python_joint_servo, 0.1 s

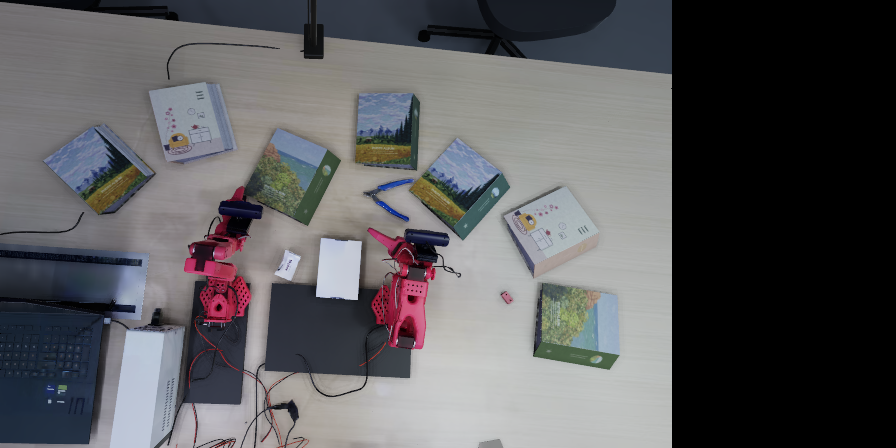R joints 5 -96 87 70 69, 126 -197 38, 48 -5 -88, -41 -89 -18, 115. L joints 5 0 79 -43 9, 215 176 22, 80 -4 -60, -61 -6 -79, 22. Camera -3 -5 945, 17 -4 -98, 6 -100 5
right.servo_j([0.080, -1.670, 1.510, 1.227, 1.207])
right.gripper.move(0.115)
left.servo_j([0.081, -0.001, 1.387, -0.744, 0.151])
left.gripper.move(0.022)

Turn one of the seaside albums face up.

left.servo_j([0.079, 0.027, 1.291, -0.653, 0.159])
left.gripper.move(0.020)
